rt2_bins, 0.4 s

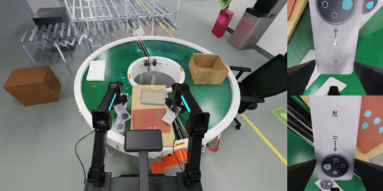R 433 -226 118, 3 -4 -100, 60 80 -1, 74. L 485 198 81, 7 5 -100, -59 81 0, 74. Camera -104 27 922, 64 -2 -76, -1 -100 2

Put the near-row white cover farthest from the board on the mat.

0 131 92 122 128 129 150 78 121 109 133 128 129 158 78
